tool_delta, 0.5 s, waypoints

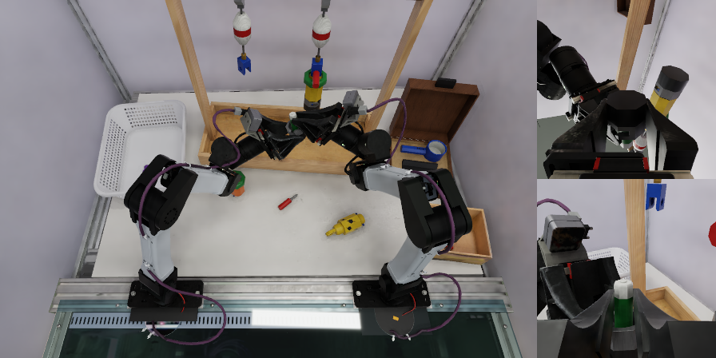R 59 650 552, -85 -38 37, 40 2 92, 18. L 54 708 550, 87 -34 36, -32 16 93, 46. Camera 948, -2 87 50, 100 2 0

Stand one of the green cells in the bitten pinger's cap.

R497502496500499499486 L498499500501499501486
